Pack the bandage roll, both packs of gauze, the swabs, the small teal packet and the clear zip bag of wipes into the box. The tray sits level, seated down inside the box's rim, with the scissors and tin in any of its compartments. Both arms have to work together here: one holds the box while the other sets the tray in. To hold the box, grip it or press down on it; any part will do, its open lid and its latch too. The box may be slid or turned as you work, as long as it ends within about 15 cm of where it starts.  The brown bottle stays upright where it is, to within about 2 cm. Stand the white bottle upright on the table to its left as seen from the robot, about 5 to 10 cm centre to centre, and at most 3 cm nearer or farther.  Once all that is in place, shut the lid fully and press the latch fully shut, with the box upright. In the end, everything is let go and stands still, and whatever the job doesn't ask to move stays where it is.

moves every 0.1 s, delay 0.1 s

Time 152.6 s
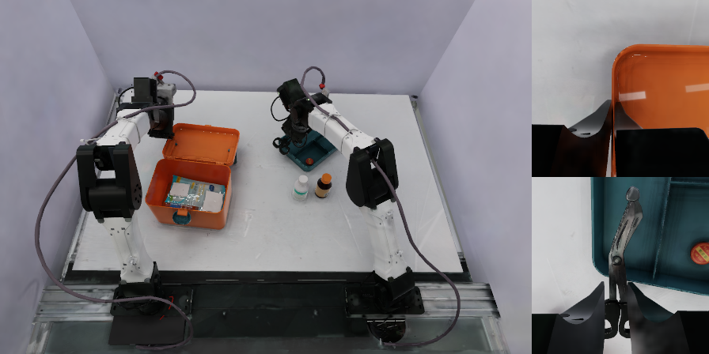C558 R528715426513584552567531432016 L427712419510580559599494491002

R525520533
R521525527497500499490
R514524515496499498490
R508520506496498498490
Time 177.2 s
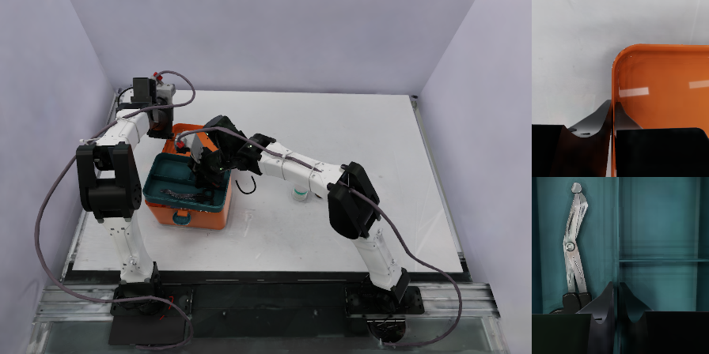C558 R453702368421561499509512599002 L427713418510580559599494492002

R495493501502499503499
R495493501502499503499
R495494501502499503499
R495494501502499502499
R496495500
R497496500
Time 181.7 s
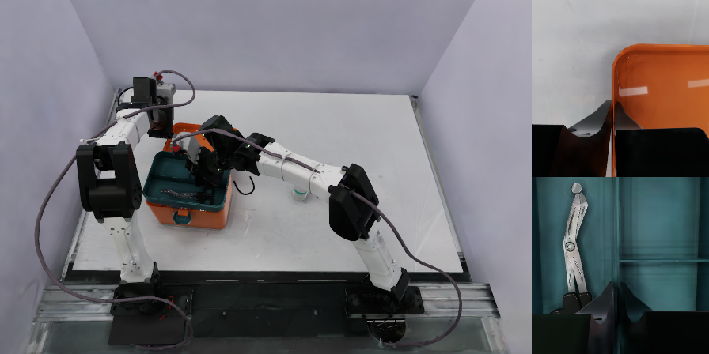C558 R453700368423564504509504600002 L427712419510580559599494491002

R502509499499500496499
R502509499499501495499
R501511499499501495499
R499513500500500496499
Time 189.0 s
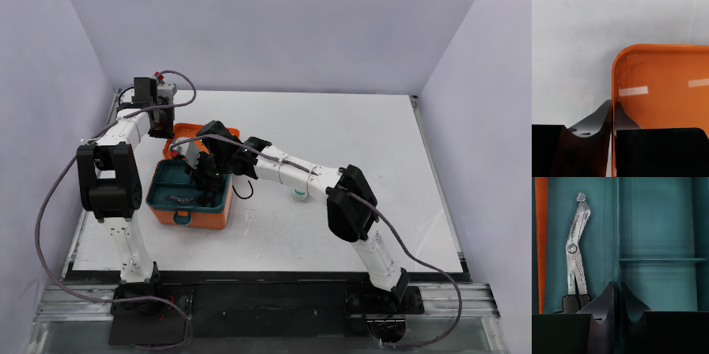C558 R453704367426567506511503599002 L427712419510580559599494491002

R492491505503500503499
R492491505503500503499
R492491506503500503499
R492491505503500503499
R493491506503500503499
R493491505503500503499
R493491505503500503499
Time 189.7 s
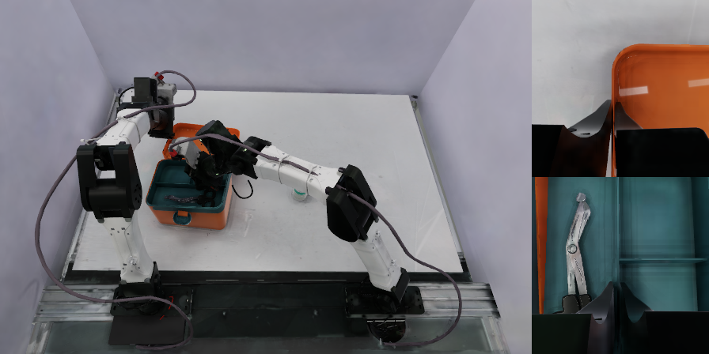C558 R453704367426567506511504599002 L427712419510580559599494491002

R493492505503500503499
R495492504503500503499
R496493503502500502499
R496494503502500502499
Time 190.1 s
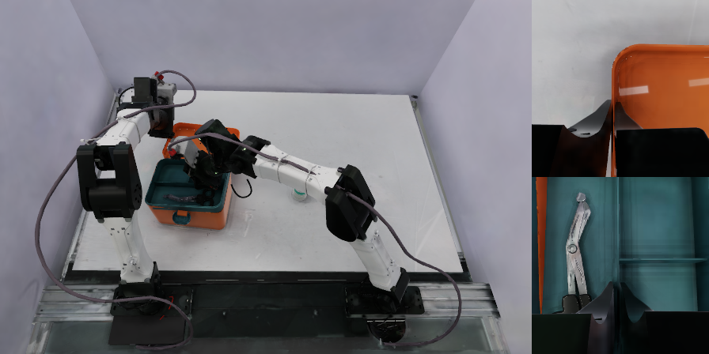C558 R453703367426567506511503599002 L427712419510580559599494491002

R496494503502500502499
R497496503
hold
hold
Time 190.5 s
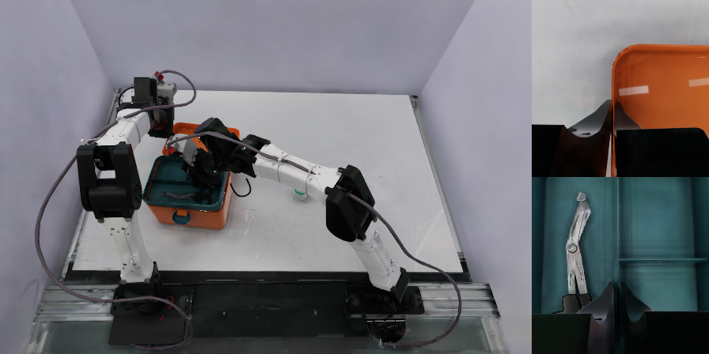C558 R451701368425565507510502599002 L427712419510580559599494491002

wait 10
R501502500500501501499
R501503500
R501504500500501502499
R501504500
R502504500500501502499 L502501499
R502501499500501503499 L502501499
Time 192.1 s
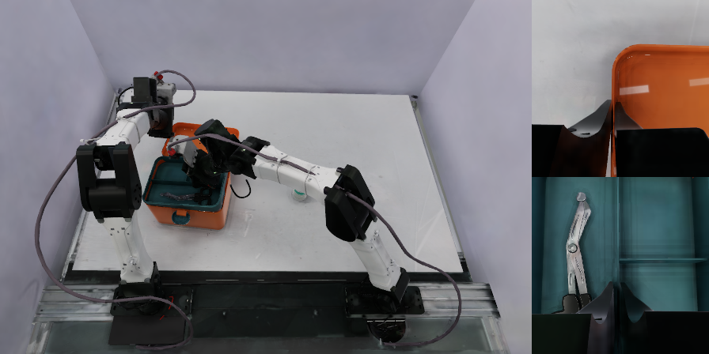C558 R451703368424565507510502599002 L427712419510580560599495491002

R502500499500501503499 L502501499
R502498498500501503499 L503501498
R503495498500501504499 L503501498
R503495498500501504499 L502502498
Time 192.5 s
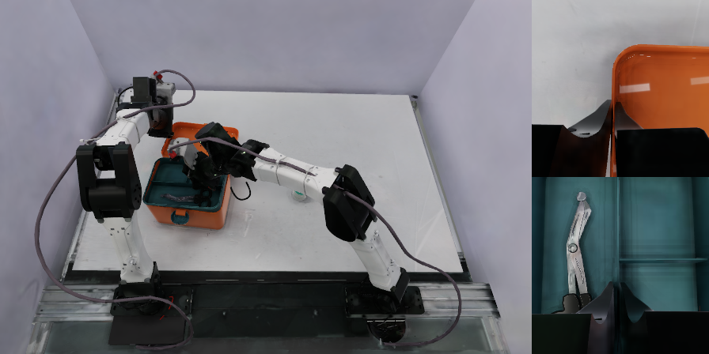C558 R451705368423564507510501599002 L426712419509579560600495492002

R504495497500501504499 L502502497
R504495497500500503499 L502501497
R504495496500500503499 L502501498
R504496496500500504499 L502502498
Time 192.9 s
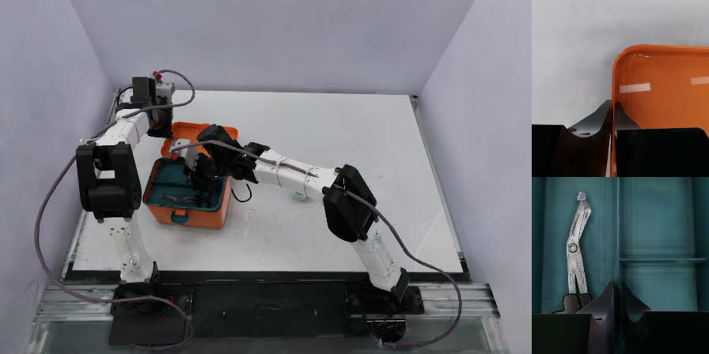C558 R450706368422562507510501599002 L426712419509579560600495492002

R505497496500500504499 L501501498
R505498496500500504499 L501501498
R505498496500500503499 L501501498
R505499496 L501501498
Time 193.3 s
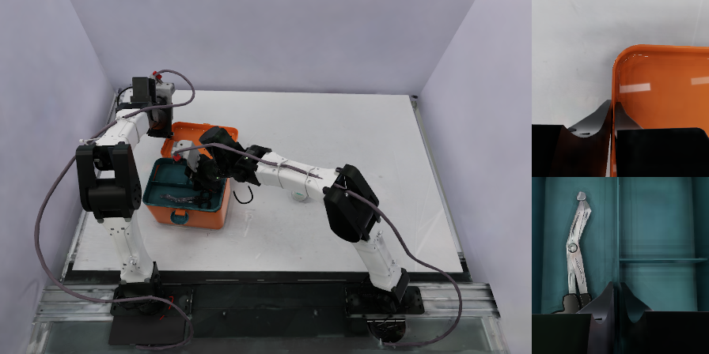C558 R450707368420560508510501599002 L426712419509579560600495492002

R505501496 L501501498
R505502496 L501501498
R505504496 L501501498
R505504496499500501499 L501501498
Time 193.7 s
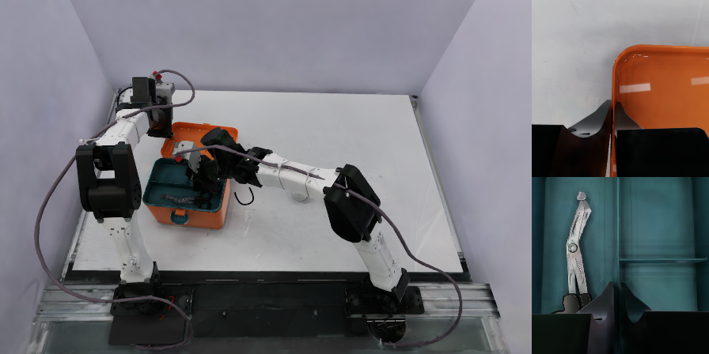C558 R450707368419559508510500599002 L426712419509579560600495492002

R506505496 L501501498
R506504497 L501501498
R506504496 L502501498
R506503497 L501501498
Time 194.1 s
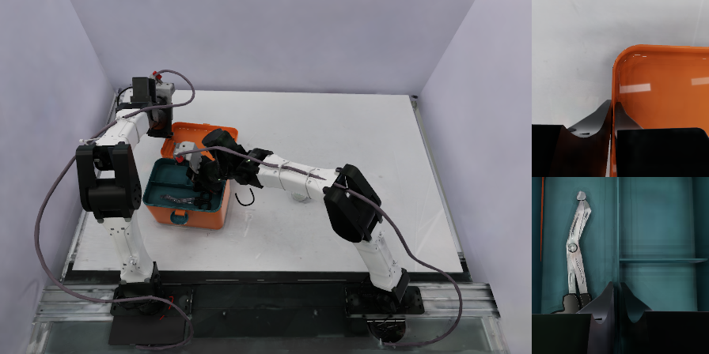C558 R450708368419558508510501600002 L426712419509579560600495492002

R506503496 L501501498
R506502497 L502501498
R506503497 L502501498
R506502497 L501501498
R506503496 L501501498
R506502497 L501501498
R505502497
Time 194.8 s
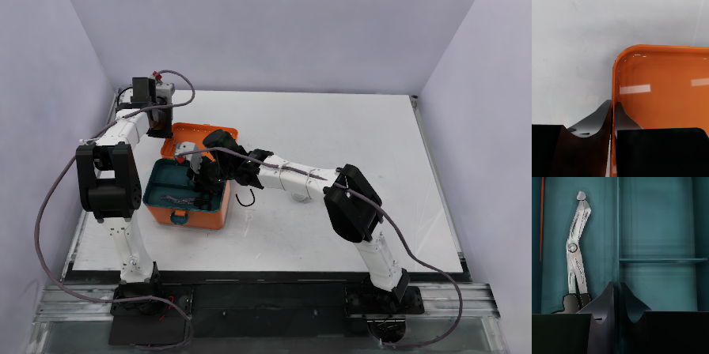C558 R451708368418557507510501600002 L426712419509580559600495492002

R504502498
R504502499 L501499502
R504502499 L501499502
R504502499 L501499502
R503502499500501499519 L501499502
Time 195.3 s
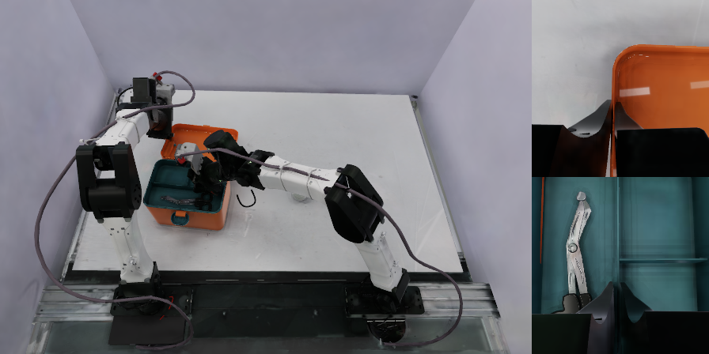C558 R451708367418557507509501600002 L426713418509581559600495492002

R503502500500501499519 L500498502
R503502500500501499516 L500498503
L499498503
L499497503
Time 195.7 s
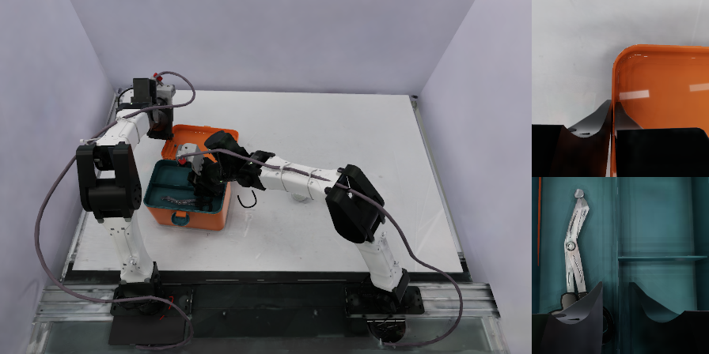C558 R452708367418557508510501599019 L426713418509581558600494492002

L499498503
L500497503
R506492496497500497500 L500497503
R511484492495500495500 L499498503
R511464491492500499500 L499498503
R507444494491501505500 L499498503
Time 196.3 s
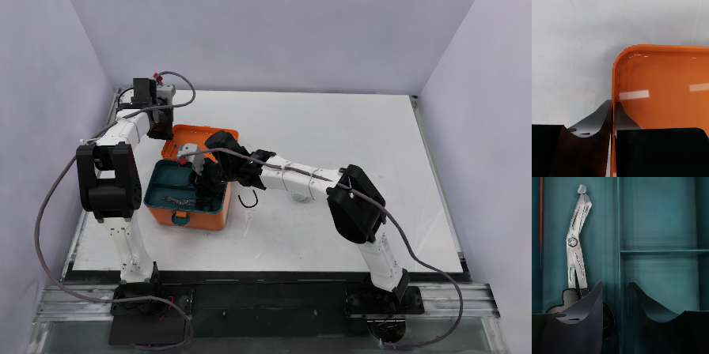C558 R454708366420560507510502599019 L426713418509581558600494492002

R514428500486504515540 L499498503
R523419505480506524540 L499498503
R538437516476508526540 L499498503502500500523
R546462525475507525528 L499498503502500500523
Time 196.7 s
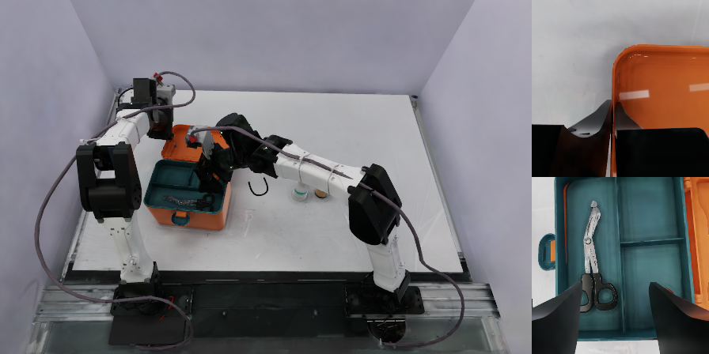C558 R460691368415553506516514598060 L426713418509581558600494492003

R548487531474507522523 L499499500500500500520
R546500532473506520511 L499502495497500500500
R544500533473506522500 L499490491496500500500
R542491536475507524500 L499478489495500500500
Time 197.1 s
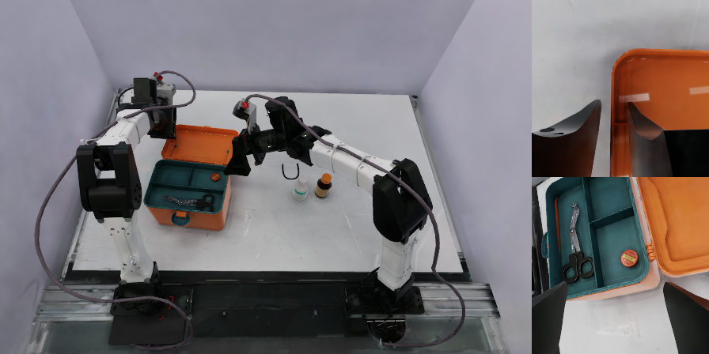C558 R479689380409540509526541588085 L427713418509580559599494492024

R529498542476508526500 L498458485498500500500
R518510547475510526500 L497439485504501500500
R499532544475508523500 L496434470509501500476
R488553539473507519500 L495438457511501500476
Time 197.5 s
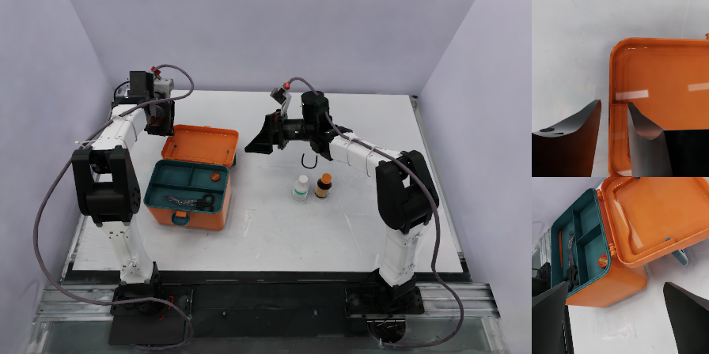C558 R491690396404522517528564572085 L427703416510579560599494491019

R484553528477504514500 L497459440509500501485
R486543521482503511500 L496481430505499501500
R490519514492501507500 L495498426502499500500
R491502510499499505500 L494503426502499500500
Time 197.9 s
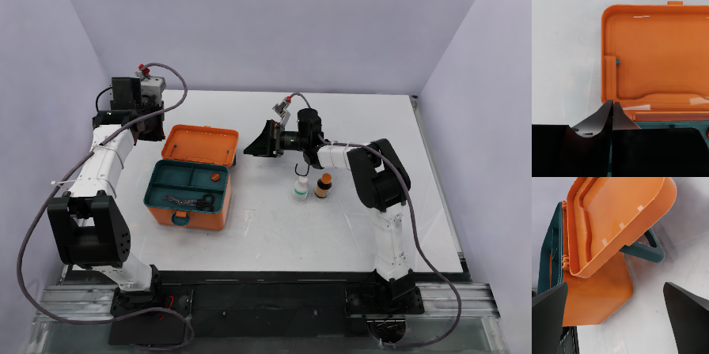C558 R489711403404519520526583549085 L429687397511571569599496489000

R493493508503498504500 L494502427
R493494507503498503500 L496500426502498500500
R495497505502498503500 L496503427502496501500
R495499504501498502500 L496510425500493501500
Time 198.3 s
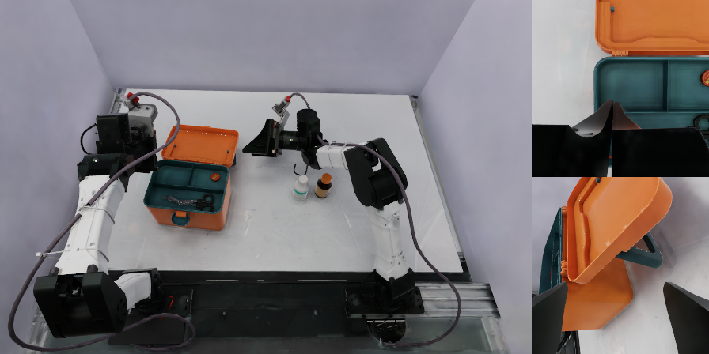C558 R489710405404517520525583549085 L429683371510564577599498489000

R495499504501498502500 L501519429500491501500
R495499503501498502500 L505525434500488501500
R495500503501498502500 L507528449499488501500
R497504500 L505527462497488500500
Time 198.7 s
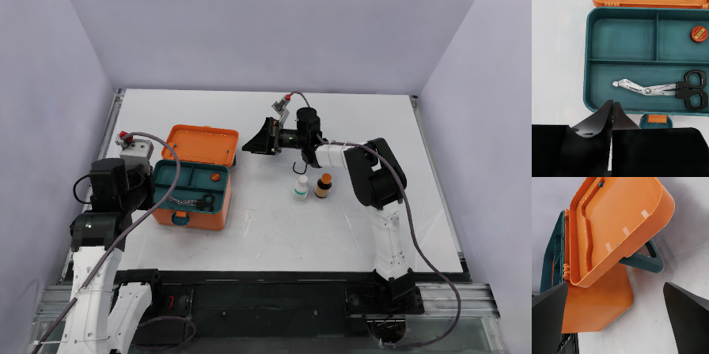C558 R488709406403515520524582551085 L435684349509554584599499490000

R499505499 L496526472496483500500
R500502498 L492529474494480500500
L506526473496491502500
R500498500 L518521474499502504500
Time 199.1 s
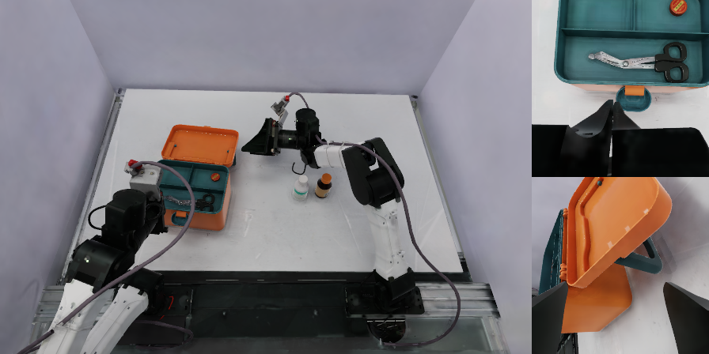C558 R487711406403515519523583550085 L440689342510553584599496491000

L509516484499500505500
L492511495499492506500
L476507505499483506500
L479506505499486506500
